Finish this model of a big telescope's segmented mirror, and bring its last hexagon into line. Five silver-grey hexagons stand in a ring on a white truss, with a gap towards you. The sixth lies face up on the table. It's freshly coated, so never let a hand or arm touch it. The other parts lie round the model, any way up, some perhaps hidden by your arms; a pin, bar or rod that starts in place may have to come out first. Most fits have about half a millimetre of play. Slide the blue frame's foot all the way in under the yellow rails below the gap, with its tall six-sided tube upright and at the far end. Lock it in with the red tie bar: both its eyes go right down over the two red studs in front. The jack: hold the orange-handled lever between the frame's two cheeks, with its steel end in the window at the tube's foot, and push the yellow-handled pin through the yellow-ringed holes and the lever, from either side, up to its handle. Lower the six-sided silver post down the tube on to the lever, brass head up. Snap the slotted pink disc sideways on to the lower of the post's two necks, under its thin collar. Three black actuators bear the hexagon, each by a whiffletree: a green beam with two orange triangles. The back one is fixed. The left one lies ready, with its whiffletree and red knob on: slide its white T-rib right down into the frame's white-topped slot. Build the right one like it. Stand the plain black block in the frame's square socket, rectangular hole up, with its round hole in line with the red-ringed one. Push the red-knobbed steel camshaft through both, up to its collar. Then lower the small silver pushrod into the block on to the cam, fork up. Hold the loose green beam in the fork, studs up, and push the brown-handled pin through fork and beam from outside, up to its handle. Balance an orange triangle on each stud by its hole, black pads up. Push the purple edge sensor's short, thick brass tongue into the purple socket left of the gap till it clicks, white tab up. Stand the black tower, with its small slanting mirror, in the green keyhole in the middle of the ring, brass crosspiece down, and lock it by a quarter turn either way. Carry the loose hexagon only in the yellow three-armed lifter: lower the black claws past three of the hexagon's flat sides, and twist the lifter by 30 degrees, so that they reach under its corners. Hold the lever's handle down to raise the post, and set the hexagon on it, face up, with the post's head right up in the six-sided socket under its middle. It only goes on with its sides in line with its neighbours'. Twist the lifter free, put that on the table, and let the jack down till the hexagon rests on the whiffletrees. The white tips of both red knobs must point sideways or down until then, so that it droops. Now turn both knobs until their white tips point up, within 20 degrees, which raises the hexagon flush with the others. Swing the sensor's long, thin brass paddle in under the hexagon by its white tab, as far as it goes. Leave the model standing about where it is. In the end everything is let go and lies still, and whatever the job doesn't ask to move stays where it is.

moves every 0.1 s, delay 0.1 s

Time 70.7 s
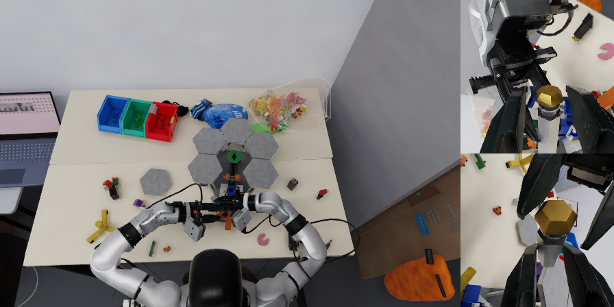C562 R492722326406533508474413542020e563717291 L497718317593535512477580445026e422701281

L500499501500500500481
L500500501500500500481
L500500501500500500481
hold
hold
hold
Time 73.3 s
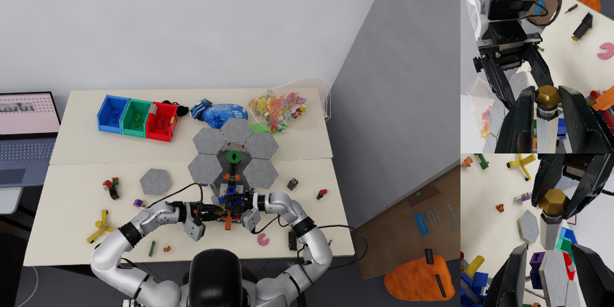C562 R499721325405530508477414545039e566717287 L497718317593535512476580445020e422701282

R501498499488502520500
R504501500488504519500
R505502501488505519500
R508503502488506518500
R509504503488506518500
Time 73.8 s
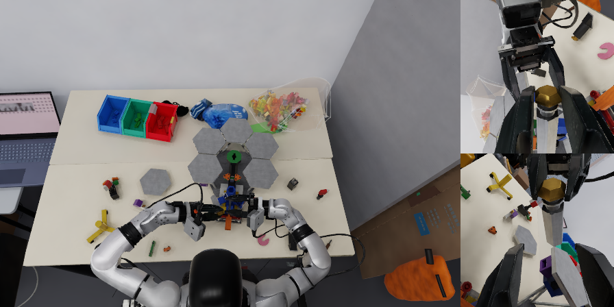C562 R500724325401506510502423564043e567724284 L497718317593535512476580445020e422701282

R513507503488508518500
R516509503488509517500
R521511503488511516500
R524511504488512515500
R530514503489514513500
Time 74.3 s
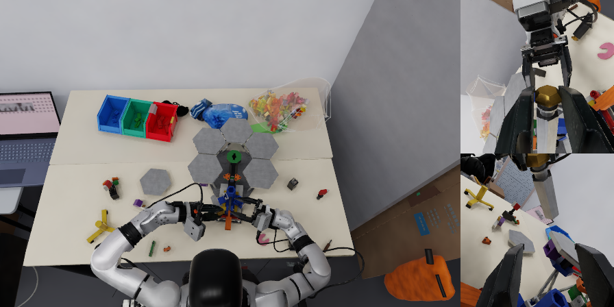C562 R507730327405486526529442576043e568730278 L497718317593535512476580445020e422701282

R533515501490515511500
R524509500495511507500
R525507499496511504500e504502483
R530509498496512503500
R532510497496513502500
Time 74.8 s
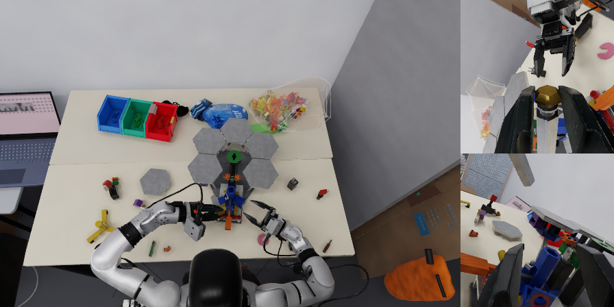C562 R519737328414481547551457575043e570732269 L497718317593535512476580445020e422701282

R534507495498512499500
R537507493498513496500
R536506492498512495500
R531502491499510493500
R527499490500508491500
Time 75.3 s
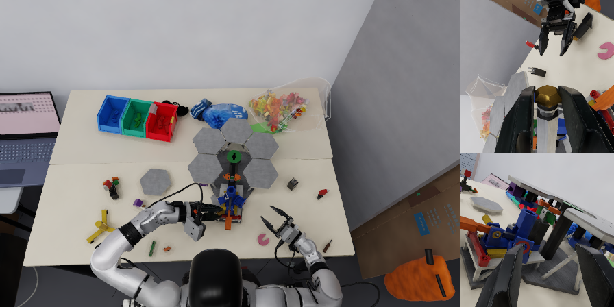C562 R535742326425487565563458565043e573728261 L497718317593535512476580445020e422701282

R522497490501507490500
R513498492501504493500
R508496492501501491500
R506496491500500488500
R505497490499500487500
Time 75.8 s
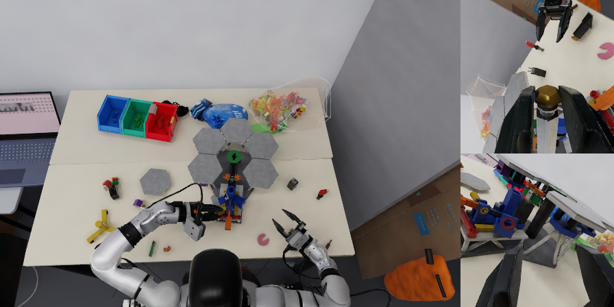C562 R544741323430498572563449559043e575720257 L497718317593535512476580445020e422701282

R501496492500499491500
R497496494500498492500
R493497495500496490500
R491498495499495489500
R492500496499496490500
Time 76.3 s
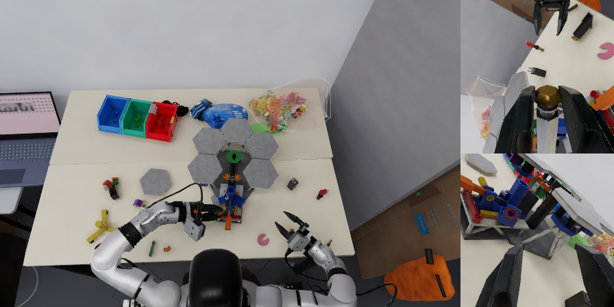C562 R544739320429509570552439560043e576710258 L497718317593535512476580445020e422701282

R495500497499498494500
R498502497
R499502498e500501497
R500503498
R499502498
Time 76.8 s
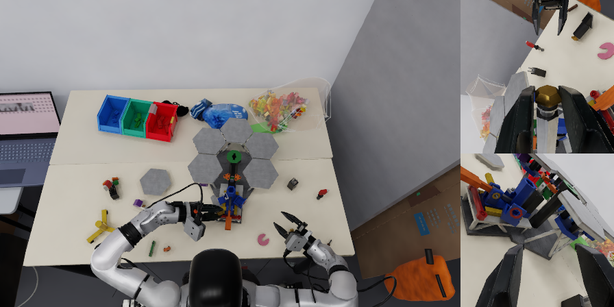C562 R543739320429513569547436561043e575706259 L497718317593535512476580445020e422701282

R499502499
R500502498
R500502499
R500502499
hold
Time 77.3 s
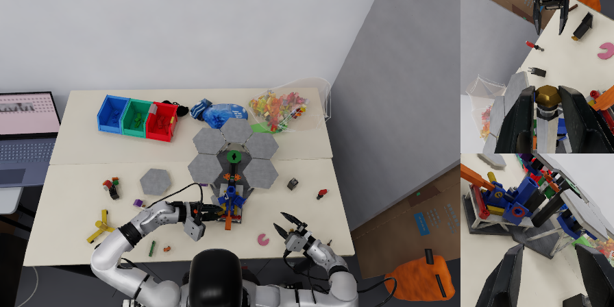C562 R543739319428514568546436562043e575706258 L497718317593535512476580445020e422701282

hold
hold
L506497506497496493490
L511495512494493486490
L515495516490491482490
L514495518489490482490
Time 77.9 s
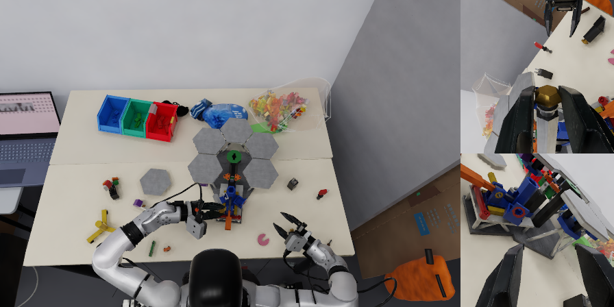C562 R543739319428514568546436562043e575706258 L500717320595527515487580442020e423702283

L512495519488488482490
L511496518488488483490
L510497517487487483490
L509498517487487484490
L508499516487487484490
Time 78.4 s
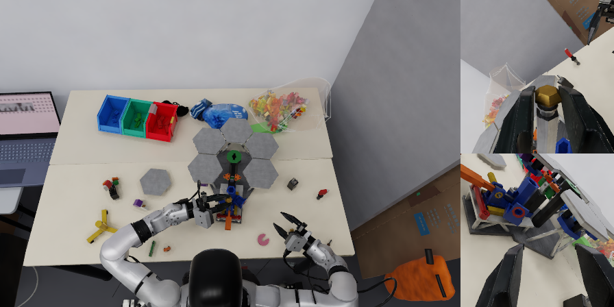C562 R543739319428514568546436562043e575706258 L504715328595504531519569430020e425707288

L507500516487488485490
L505500517487487486490
L504501517486487486490
L503501517486486487490
L503502516486487487490
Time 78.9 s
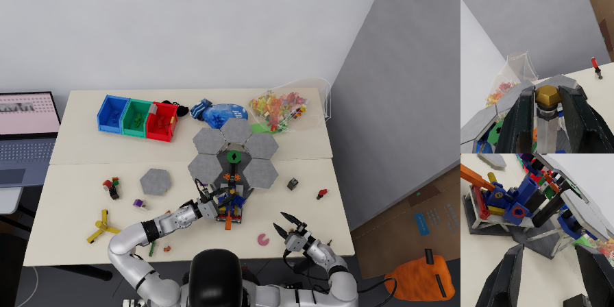C562 R543739319428514568546436562043e575706258 L507716336586492550548547426020e429712291

L501502516486487487490e509514506
L501503516486487488490
L500504516486486489490
L499503516486486490490
L499506515485487491490
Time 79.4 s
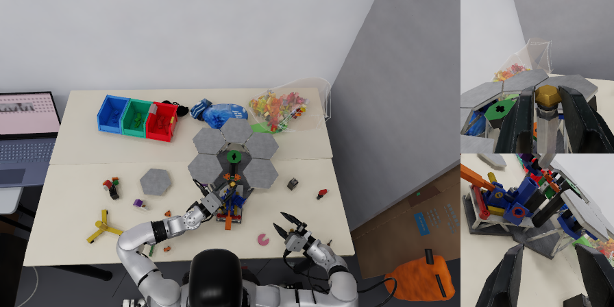C562 R543739319428514568546436562043e575706258 L507719343571490570570521431020e432717294

L499506512487488492490
L499505509489491494490
L499505505494495496490
L500505503497497498490
L503504500
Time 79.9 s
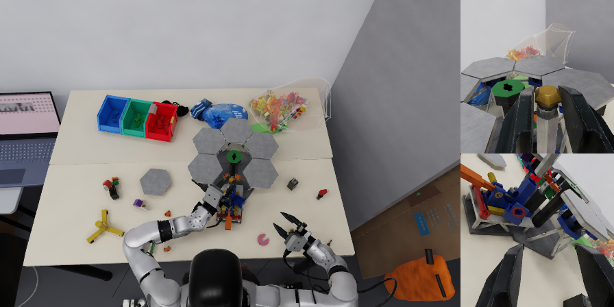C562 R543739319428514568546436562043e575706258 L505723348558498581581503442020e436720296

L503503500500500498490
L503504499
L503501498
L504498497
L504497497
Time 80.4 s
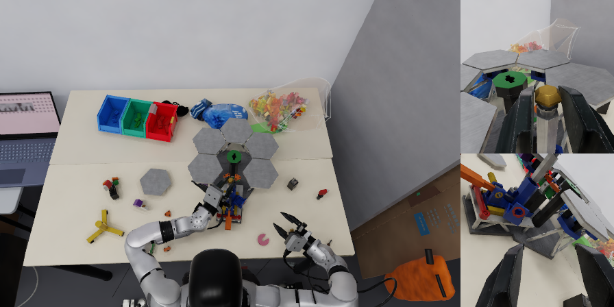C562 R543739319428514568546436562043e575706258 L505725349556499583583500444020e436721296

L504497497
L504497497
L504497497
L503497497
L502498498
L502499498
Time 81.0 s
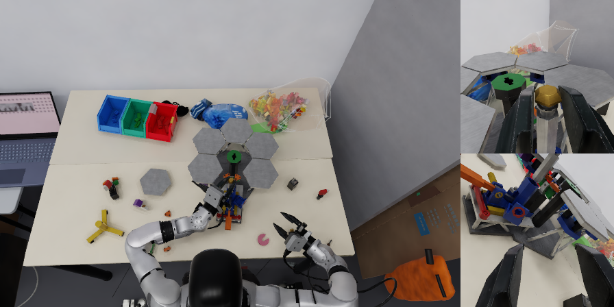C562 R543739319428514568546436562043e575706258 L505725349557497582582501443020e436722296

hold
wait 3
L500499499
hold
hold
hold
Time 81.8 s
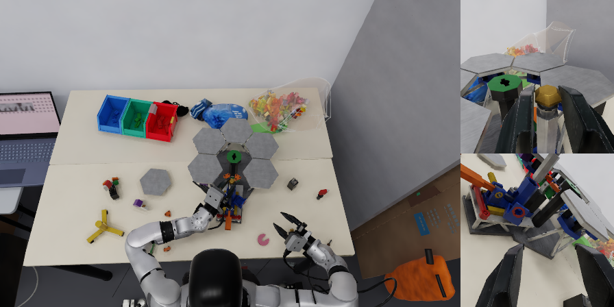C562 R543739319428514568546436562043e575706258 L506725348558497581581501442020e437722296

L499501500
L499503501
L499504500
L499505501
L500506500
L500506501
L501506500
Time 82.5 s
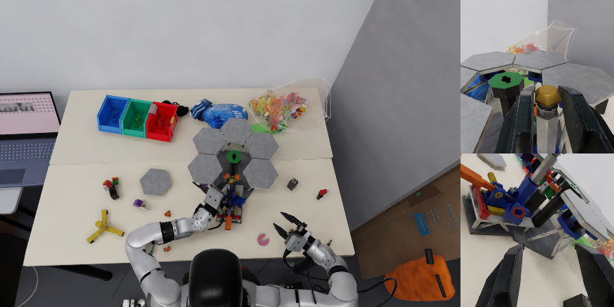C562 R543739319428514568546436562043e575706258 L506726348558497582582501442020e437722296

L500505500
L501507500
L500509500
L500511501
L500513500
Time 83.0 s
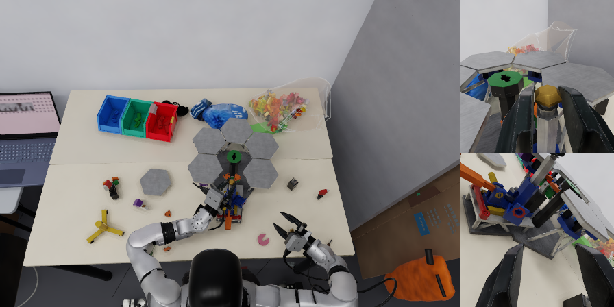C562 R543739319428514568546436562043e575706258 L506727348558495582582501442020e437724296

L500514500
L500509500
L500508500
L500508500
L500508500
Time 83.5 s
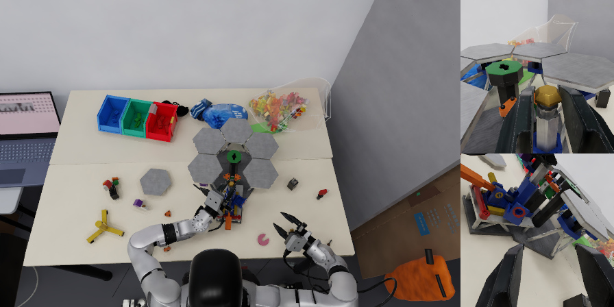C562 R543739319428514568546436562043e575706258 L506732348558497582582501442020e437726296

L500508500
L500509500
L500509500
L500509500
L500509500
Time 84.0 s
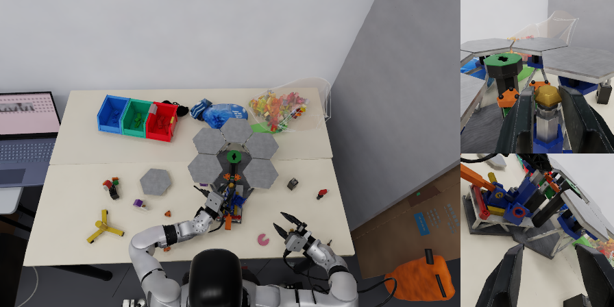C562 R543739319428514568546436562043e575706258 L506735349558497582582501442020e438728295

L500508500
L500509500
L500509500
L501509499
L501506499
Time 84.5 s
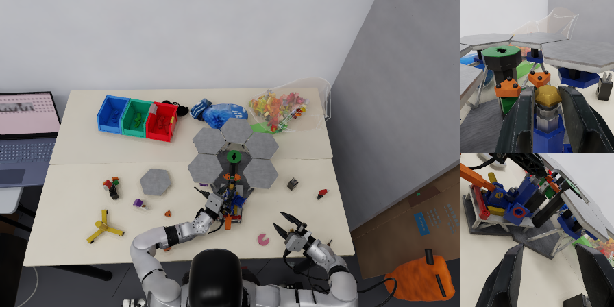C562 R543739319428514568546436562043e575706258 L506738349558497582582501442020e439730295

L500503499
hold
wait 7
R497497498504495495500 L500501500499500500514
R493493495508490490500 L500500500499500500510
R491492493511486486500 L500501500499500500507
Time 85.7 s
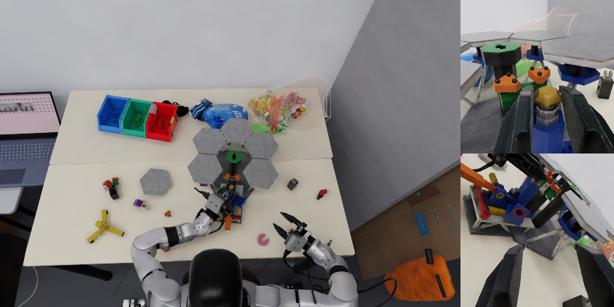C562 R542739319427515567543434562043e575706258 L506739348558497582582501442025e439730294

R491491494512485485500
R494494494511485484500
R495496494511485483500
R497500493510486482500 L497500496
R499502493509486482500 L494500492
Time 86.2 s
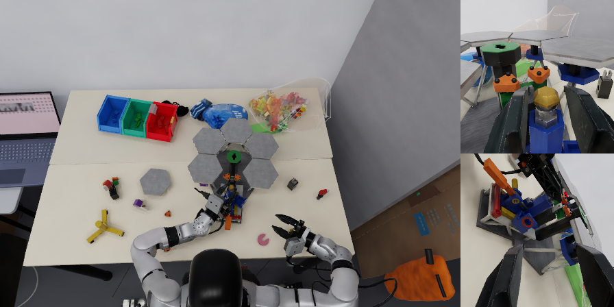C562 R539736316418522553514418555043e575705260 L506739348558497581582501442029e438730294

R502504493508487482500 L492500488
R504505494508487481500 L492501487
R506509493507488480500 L493499486
R508510494507489480500 L493499486
R509510495505491482500 L483499483503502502528
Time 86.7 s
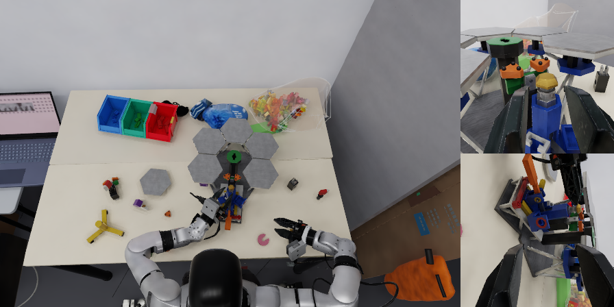C562 R540738313417538540481412544043e575705260 L502740344558498582582500442029e434729291

R509509497504492484500 L473500480504504505528
R509508497504493485500 L466500478505505507516
R507507497502496489500 L481499481503506504500
R508507497502496489500 L483499478503506504500
R508507499503495488500 L480500475503506506500
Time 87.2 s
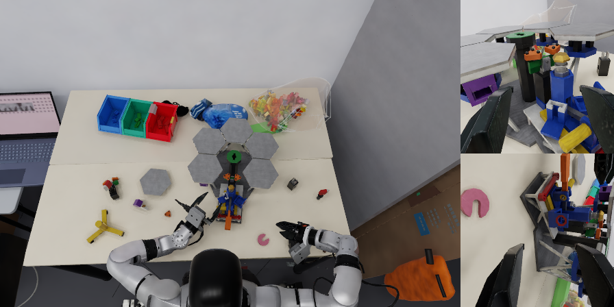C562 R544742312423553534459417536043e575706260 L490740337560500580580509440056e424724283

R510508498503494487500 L471501471503506508500
R508507498502496490500 L484500476502506504500
R509508498501497489500 L485501474501506504500
R509508499502496488500 L484502469501507505500
R511510498502495486500 L478502464501507507500
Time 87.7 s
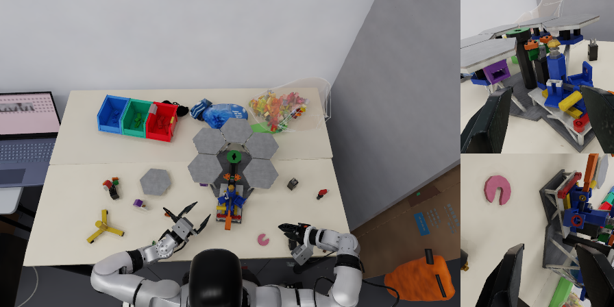C562 R547746311430564531444423531043e575707260 L480740327565503576574519436056e418716273

R508507499502497489500 L487501472501506504500
R508508498501497489500 L493507470499507505500
R509509498502496487500 L495514465497508507500
R512511498503495485500 L493519459495509509500
R511511498503496484500 L507525469494509508500
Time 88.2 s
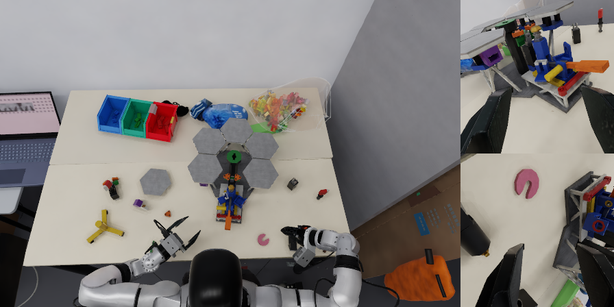C562 R551750309440575529430434525043e576708260 L474742314571510570565527429056e416709264

R511511498502496484500e500498496 L518531480493508507500
R511510498503496484500e500497496 L524537488492507507500
R508505501503497489500 L515529492494504506500
R506504502504497489500 L517527496494502506500
R507506501504497488500 L522528498495501506500
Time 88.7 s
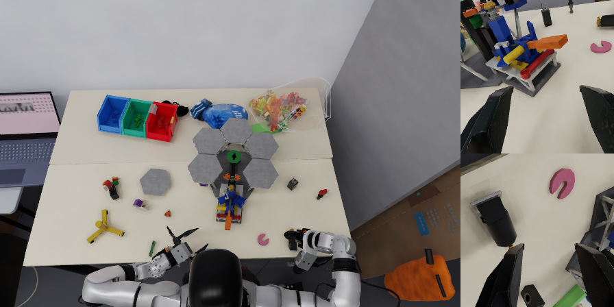C562 R555755308454585528417448520043e576708257 L481752307577521560555526421056e416714267

R508508499504497485500 L531530498494502506500e509536514
R507505500503497489500 L520524499495501506500e507526507
R506504500503498489500 L522519501495500504500
R507506499504498487500 L527518501495499504500
R506506498505498485500 L535521500494499504500
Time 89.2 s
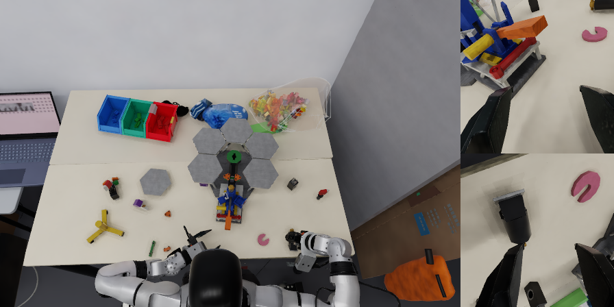C562 R557758306467590529409462515043e576710255 L493761308577528557551525418056e420726273

R505504500504498488500 L523518500495499504500
R505503499504498488500 L524515498493498503500
R506503498504499487500 L528513497492496503500
R505503497505498485500 L538512494490496503500
R504501499505499489500 L523512497493496504500
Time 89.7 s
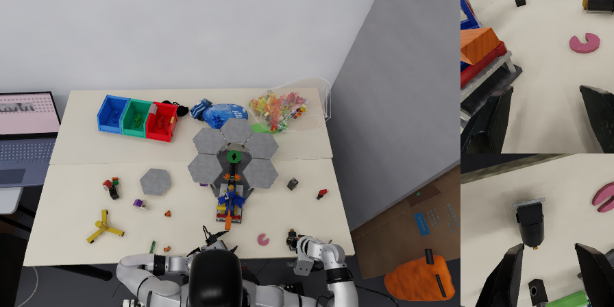C562 R559761305483593533403478511043e576713251 L508766308576535556552519417056e430737281

R504502498506499488500 L520509495492496503500
R505503496506500486500 L521505494491496502500
R504502496506499485500 L525503491490497501500
R503500498504499489500 L515503494493498501500e518512499
R502499500502499494500 L512503494494498501500e515510497
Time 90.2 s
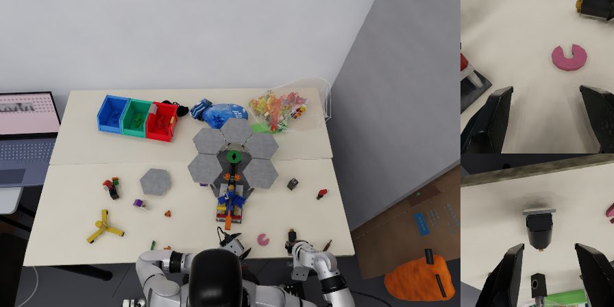C562 R559762303497592540401493508043e575715247 L519768307572542555557511418056e441744285

R502499501 L512502494494498500500
R502500501 L513501493494499500500
R502500501 L509501494495499500500
R502500501 L508501494495499500500
L509500493496499500500
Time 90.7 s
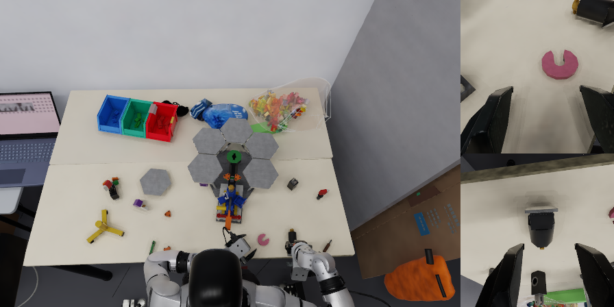C562 R559762303500591541400496507043e575716247 L523769306570547555559505420056e447747285

L510500493496500500500
L509501493496500500500
L508500494496500499500
L506499495
L503500496
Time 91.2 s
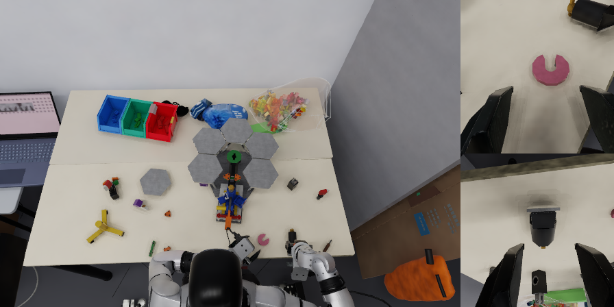C562 R560762303500591541400497507043e575716247 L526769305569549554561501421056e451748285

L503500495
L503500495
L503500495
L502501496
L501501496
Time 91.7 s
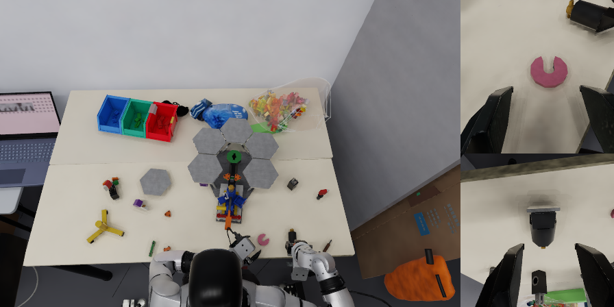C562 R560762303500591541400497507043e575716247 L527768305569549553561501421056e451749285

L500501497
hold
hold
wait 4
R502507504501499499500 L506504504
R503515507 L512509508
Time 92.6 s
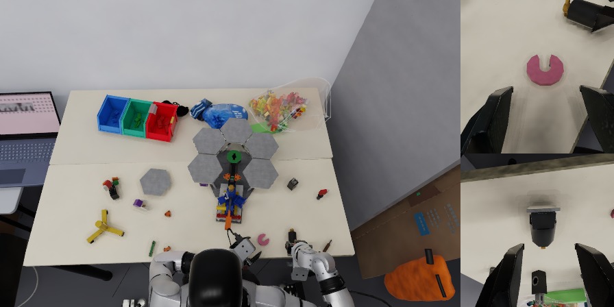C562 R560762303501591541400498507043e575716247 L527769304570549553560500420056e452749285

R502513507 L511508507
R503514504500500499500 L509507510
R502513505500499499500 L509506509
R502513506501499498500 L511506509
R502510503 L506504508
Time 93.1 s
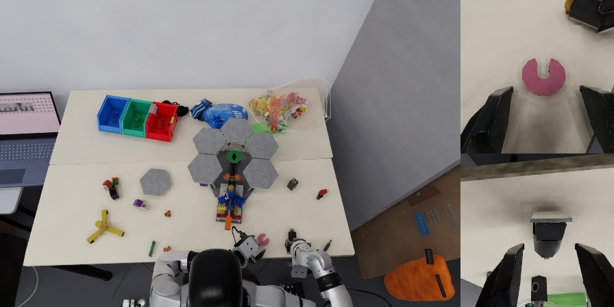C562 R561767306502590543400500505043e575718249 L531773306569550552561499420056e455749285

R501508503 L506502507
R500507503 L506502507
R500507504 L507502506
R500507503 L507502506
R500507504 L507502506
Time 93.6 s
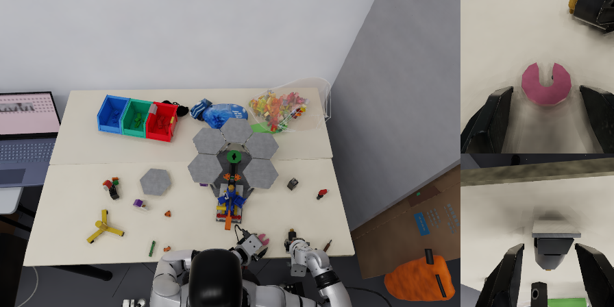C562 R561771307503590543400501505043e575720251 L533775308569550552561499421056e457750285

R500507504 L506502507
R500505503 L503502505
R500503501 L501501504
R499501501500500501460 L500501502501500501460
R499500501501500501460 L500501502501500501460
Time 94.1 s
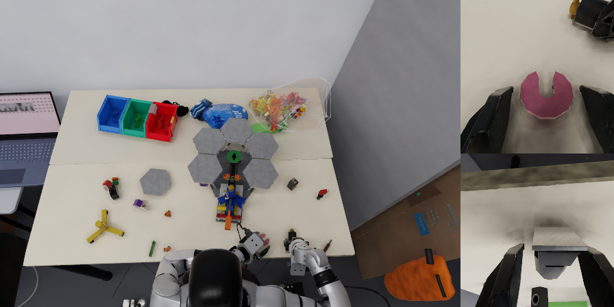C562 R561773308503591542400501505036e575721252 L535775310570549553561499421050e459749286

R499500501500500501472 L500501501501500501460
R499499501501500500473 L500501501501501501460
R499499501500500500473 L500501501501501501460
R499499501500499500473 L500501501501500501460
R499499500
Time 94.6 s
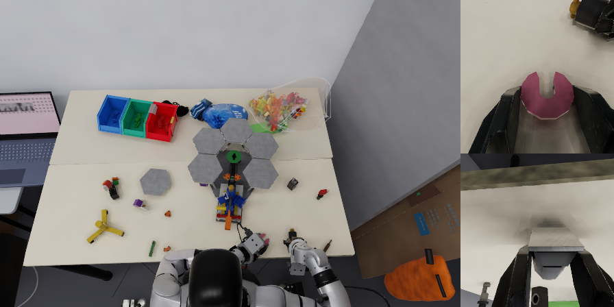C562 R561773308503590543400501505028e575721252 L535775310570549553561499420041e459749286

hold
hold
hold
R501493501 L499495500
R501487501 L500488500
R499483500 L500483500
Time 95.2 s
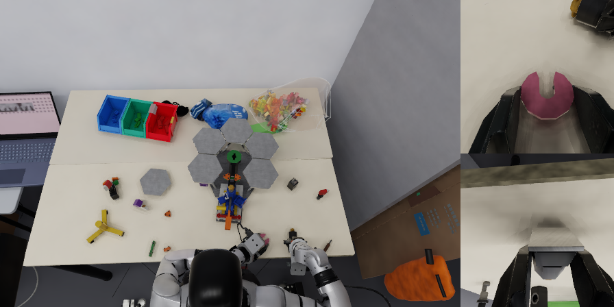C562 R561772308503591542400501504028e575721252 L535775310569549553561501420041e459749286

R498482500 L501478500
R493485503502502506490 L498468500498501496490
R488489506503504511490 L495460501498501494490
R485492507503505514490 L493454501498501493490
R490495506502504510490 L496466500498501494490
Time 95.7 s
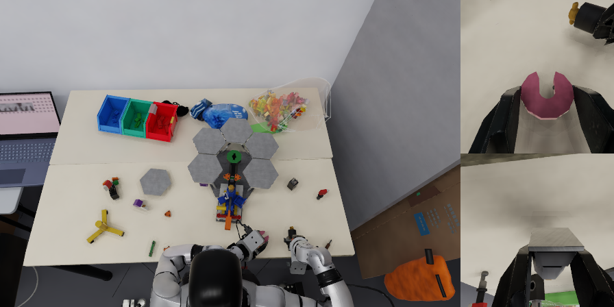C562 R559766308497590543400494506028e576718251 L533764310570549553560501420041e458746289

R490495506503504511490 L493467499499502495490
R488495506503505512490 L489464499501502496490
R485494507503505515490 L486456498502503495490
R489494507502504511490 L491467497501503495490
R489495506502504511490 L488469497502503496490
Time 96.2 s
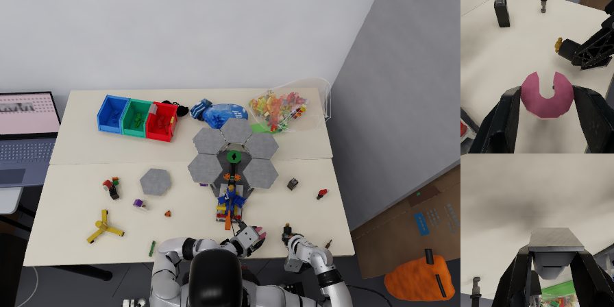C562 R554764311486587546403478511028e575719251 L529750310573545551558500418041e455742293

R487495506502505513490 L485466499504503497490e491489507
R485495506502505515490 L481459498506504497490e489483510
R489496505501504511490 L486470499504503498490
R489496505501504511490 L484472504506501499490
R487495506501505513490 L482470510507499498490
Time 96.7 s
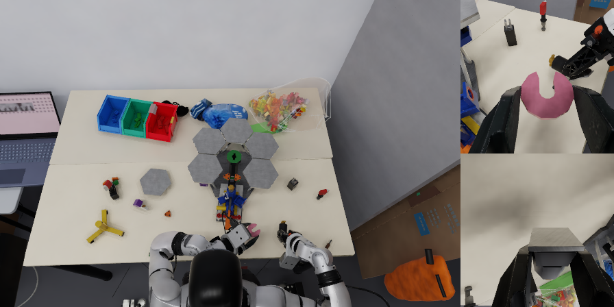C562 R550763313475583549408463516028e575721251 L523737310576540551554505416041e451736297

R485494507502506516490 L478465514509497498490
R485494507502506516490 L479467520507494497490
R485494507501506516490 L481471526506491497490
R485493507501506516490 L481474532505489497490
R489496505500504512490 L487481524503492497490
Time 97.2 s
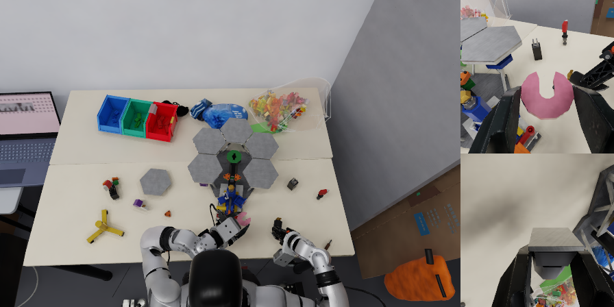C562 R544760315464576553419446522028e574724251 L514725317572532561559516421041e444728298

R488496505500505513490 L486492526496492497490
R486494507500506516490 L484500531490490496490
R487494506500506515490 L484502530489490497490
R486494507500506515490 L486511526488491497490e491499496
R485495508500507517490 L487521523486491497490
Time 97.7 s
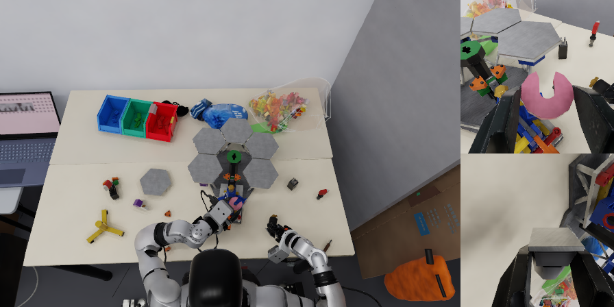C562 R539759318454569557432432528028e573728252 L508725328565537567569509428041e441726297

R486495507500506515490 L489521520488492497490
R486496506498507516490 L488522521492490499490
R485495507498507517490 L487522521496490500490
R486495506498505515490 L488518519498491500490
R485496506498505516490 L491515515499493500490
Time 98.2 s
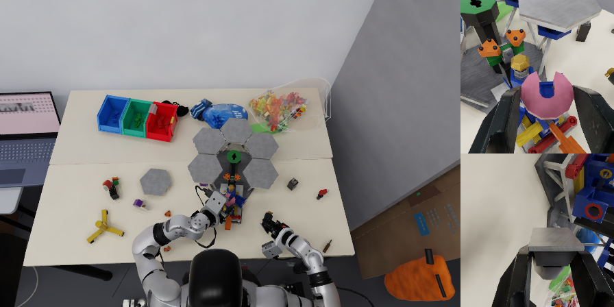C562 R534757321447559561452420536028e572732252 L502737335556547568577499437041e439730295

R484496506497506517490 L493513512499494500490
R486497506498506515490 L494510509499495499490
R487497506497505514490 L499504511500496499490e506507499
R486497505497505514490 L503499513501497498490e509505502
R486496505497505514490 L502498514501497499490
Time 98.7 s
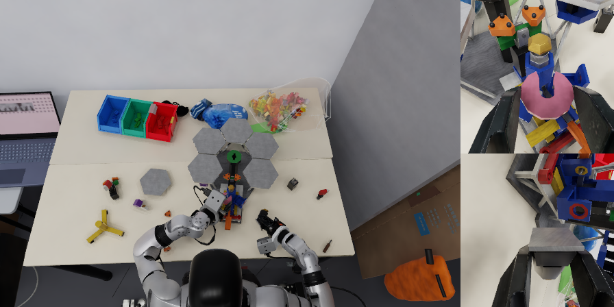C562 R530756324442550565473414542028e569737253 L501744339551550570581499441041e439733293

R489498503498503510490 L498496512501497499490
R489497502498501509490 L499495507
R489498503497501509490 L499495504
R488498504497503510490 L499495503
R489499504497503511490 L499495503
